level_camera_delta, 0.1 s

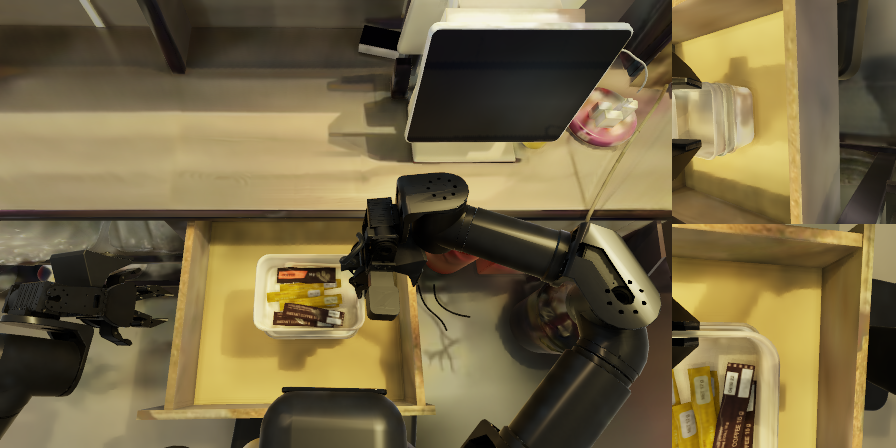R 74 803 172, -9 95 -29, -100 -10 -1, 4. L -315 774 131, 45 89 10, 0 -11 99, 39. Camera 867, 2 93 37, 100 -2 0

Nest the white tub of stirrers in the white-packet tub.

R500512500500500500496 L500500500500500500501
